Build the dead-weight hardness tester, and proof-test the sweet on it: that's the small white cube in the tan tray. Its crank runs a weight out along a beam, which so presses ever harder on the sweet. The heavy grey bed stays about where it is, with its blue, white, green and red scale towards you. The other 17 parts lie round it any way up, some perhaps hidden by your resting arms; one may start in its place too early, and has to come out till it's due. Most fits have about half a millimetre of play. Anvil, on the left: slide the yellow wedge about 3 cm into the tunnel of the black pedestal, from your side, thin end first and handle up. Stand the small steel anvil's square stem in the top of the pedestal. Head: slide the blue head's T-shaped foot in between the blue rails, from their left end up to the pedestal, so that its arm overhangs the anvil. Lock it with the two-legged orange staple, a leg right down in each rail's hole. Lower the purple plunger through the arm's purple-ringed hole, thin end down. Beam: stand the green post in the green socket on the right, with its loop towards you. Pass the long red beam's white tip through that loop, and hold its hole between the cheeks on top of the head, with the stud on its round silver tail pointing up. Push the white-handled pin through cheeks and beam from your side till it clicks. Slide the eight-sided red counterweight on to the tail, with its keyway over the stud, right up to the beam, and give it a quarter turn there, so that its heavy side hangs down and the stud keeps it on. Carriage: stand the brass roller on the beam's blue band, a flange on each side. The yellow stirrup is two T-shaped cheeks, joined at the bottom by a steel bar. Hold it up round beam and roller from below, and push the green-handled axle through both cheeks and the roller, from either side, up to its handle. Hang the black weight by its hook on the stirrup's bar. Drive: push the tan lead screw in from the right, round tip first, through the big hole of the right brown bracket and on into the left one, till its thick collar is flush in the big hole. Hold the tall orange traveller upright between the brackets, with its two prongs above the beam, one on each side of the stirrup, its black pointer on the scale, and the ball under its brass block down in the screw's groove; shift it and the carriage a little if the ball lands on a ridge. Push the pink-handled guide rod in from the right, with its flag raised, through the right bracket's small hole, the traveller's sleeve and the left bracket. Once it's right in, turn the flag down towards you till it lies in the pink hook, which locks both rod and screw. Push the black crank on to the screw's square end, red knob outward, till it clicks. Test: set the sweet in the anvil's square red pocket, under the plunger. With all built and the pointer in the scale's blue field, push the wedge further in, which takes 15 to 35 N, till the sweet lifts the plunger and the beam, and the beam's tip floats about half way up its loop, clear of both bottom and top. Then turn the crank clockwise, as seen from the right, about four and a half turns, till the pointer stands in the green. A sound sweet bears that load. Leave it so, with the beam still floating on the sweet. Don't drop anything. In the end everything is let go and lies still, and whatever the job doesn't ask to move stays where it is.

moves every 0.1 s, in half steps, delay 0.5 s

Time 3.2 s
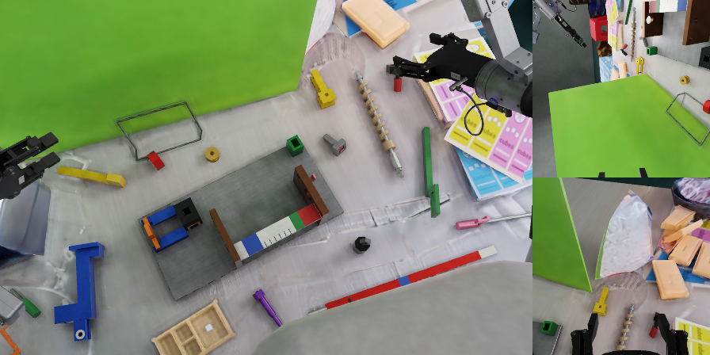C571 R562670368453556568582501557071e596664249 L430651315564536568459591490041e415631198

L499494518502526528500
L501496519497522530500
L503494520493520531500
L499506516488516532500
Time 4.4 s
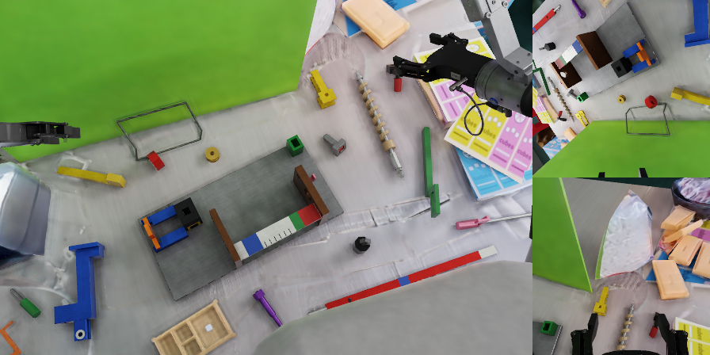C571 R562670368453556568582501557071e596664249 L430662323550582530413548512041e405600227

L498548508493506517500
L495562509490506520500
L500574508488506519500e526502554
L501552504492504514500e518492539
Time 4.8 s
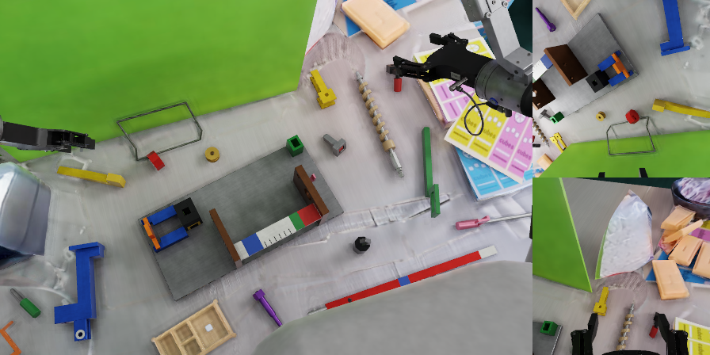C571 R562670368453556568582501557071e596664249 L429675324538590521408536513041e407600235

L494548505493506517500
L493560510492506521500
L498572508490506520500
L501552502492506514500e531504543
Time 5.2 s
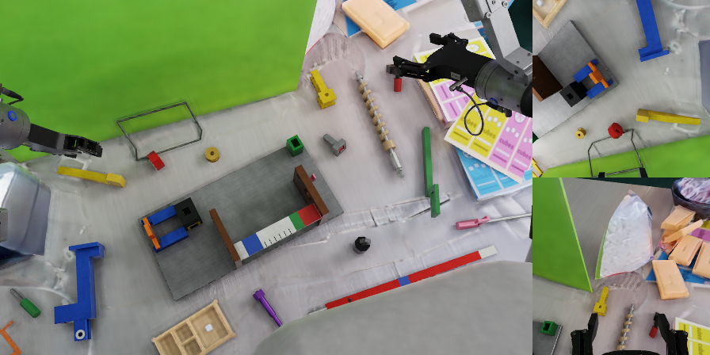C571 R562670368453556568582501557071e596664249 L429687327528595515404526515041e411601243

L499542502492504512500e530498538
L492536506494504515500
L496536507495504511500
L498532501495504509500
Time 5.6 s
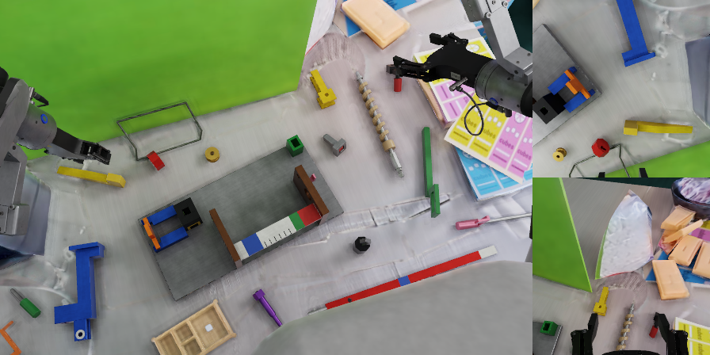C571 R562670368453556568582501557071e596664249 L427698328515598509402513517041e416602251

L498526501496502507500
L499520502496502505500e521498521
L500518500e519494520
L495512503498502506500
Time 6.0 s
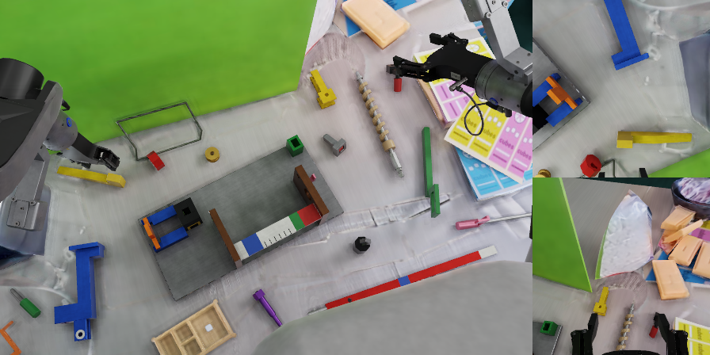C571 R562670368453556568582501557071e596664249 L427706329507600504402506520041e421603258

L495512503498502506500
L499514502498502506500
L498514499
L500508500
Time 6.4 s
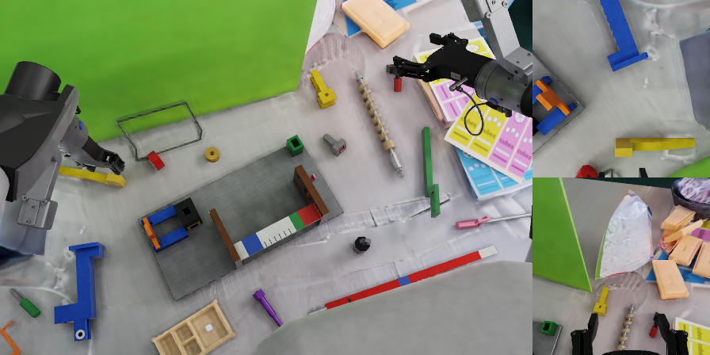C571 R562670368453556568582501557071e596664249 L427711329504600502402504521041e425605262

Le508494509
Le507492506
L494496500
L498496501
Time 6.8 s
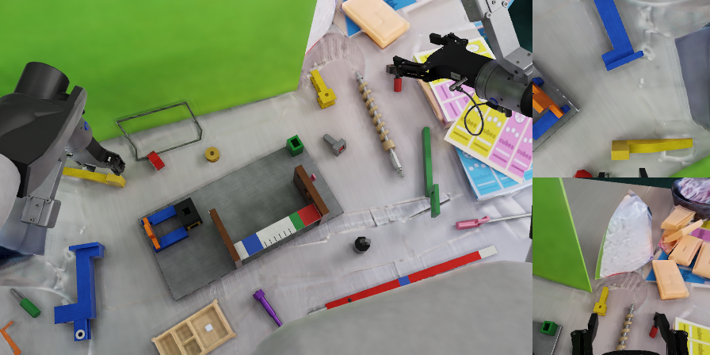C571 R562670368453556568582501557071e596664249 L426713330501600501402500522041e428605264

hold
hold
hold
L499522502
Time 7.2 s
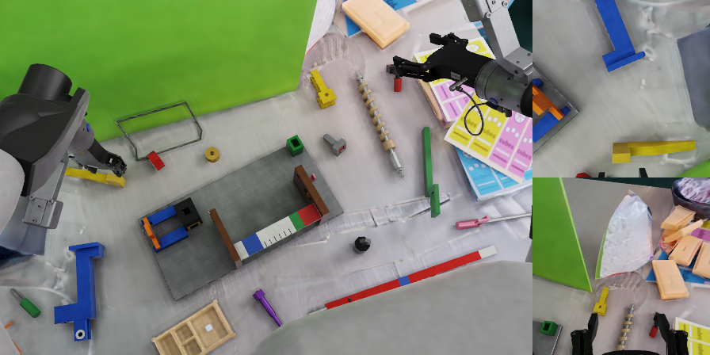C571 R562670368453556568582501557071e596664249 L426714330500600501402500522041e429605265

L499540502
L502546499498502501500
L502528499
L501522498
L498522499
L501524498
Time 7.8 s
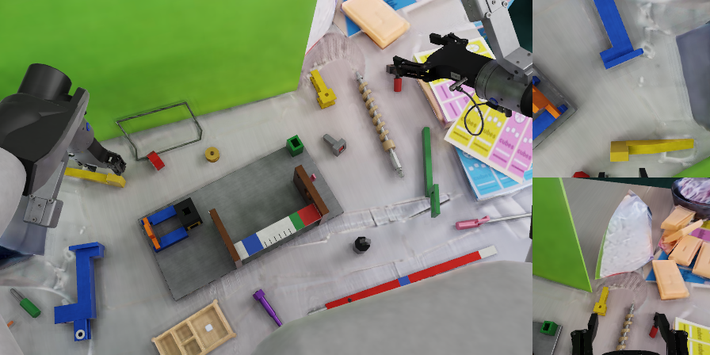C571 R562670368453556568582501557071e596664249 L426717331501600501402500522041e430607265

L502518499
L501516498
L501516498
L501516498
